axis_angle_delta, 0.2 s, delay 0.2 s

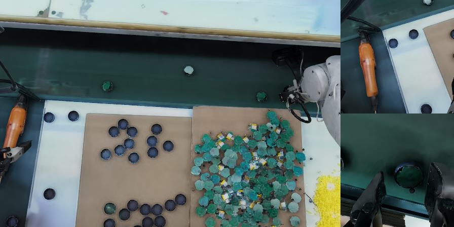R 550 -331 -23, 16 6 -98, 34 -94 0, 43. L 356 348 210, 77 -22 -60, -29 -96 -3, 120. Camera 229 -13 928, 25 2 -97, 7 -100 0

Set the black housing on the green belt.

right position: -0.1 0.0 2.4; rotation: 0.39 -0.92 0.06 1.3; gripper: 4.3
